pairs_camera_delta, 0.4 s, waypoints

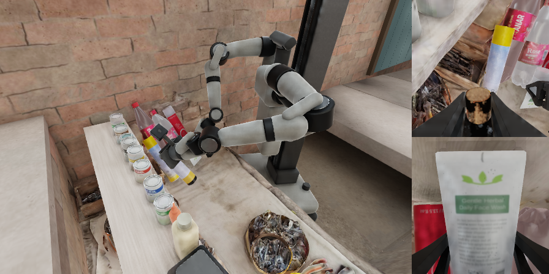R -88 62 1105, -44 54 72, -50 52 -70, 61. L -151 58 791, -58 10 81, 56 -67 49, 25. Camera 770, 0 -83 -56

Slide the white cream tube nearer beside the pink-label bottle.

R: position x=-1 y=+3 z=+2 rotation rx=+0.0 ry=-0.1 rz=+0.2 grip=-40 | L: position x=+0 y=+0 z=+0 grip=-25
